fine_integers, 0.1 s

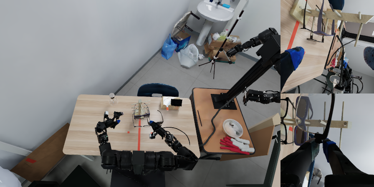R 317 -92 227, 70 69 -18, 16 10 98, 5. L 344 146 243, 61 -67 -43, 27 -33 90, 92. Camera -117 7 1362, 53 -1 -85, 3 -100 3
31667,-9214,22717,8553,19260,16288,468,34444,14640,24330,19172,7196,4785,9161

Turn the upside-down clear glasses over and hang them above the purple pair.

33079,-10031,23498,7692,19285,15765,0,34236,14725,24135,19282,7137,4746,9240
